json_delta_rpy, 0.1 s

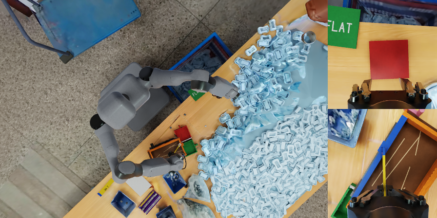R 497 -46 95, 0 0 -100, -98 -22 0, 5. L 409 515 43, -1 0 -100, -9 100 0, 59. Camera 153 167 2011, 3 -2 -100, 69 72 1

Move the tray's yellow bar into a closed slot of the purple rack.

{"right": {"grip": 0.00}, "left": {"position": {"x": 0.8, "y": 1.3, "z": -0.7}, "rotation": {"roll": -0.3, "pitch": -0.1, "yaw": 0.2}}}
